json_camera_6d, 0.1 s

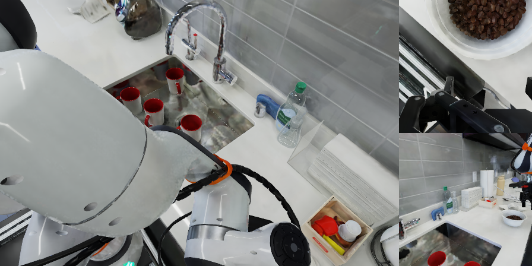R 56 342 637, -21 54 82, 96 28 6, 88. Camera 805, 0 -58 -82
{"arm": {"position": [0.056, 0.342, 0.637], "rotation": [0.196, -0.793, 0.576, 0.959, 0.278, 0.057], "gripper": 0.088}}

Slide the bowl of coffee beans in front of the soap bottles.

{"arm": {"position": [0.051, 0.339, 0.636], "rotation": [0.201, -0.792, 0.577, 0.958, 0.282, 0.053], "gripper": 0.088}}
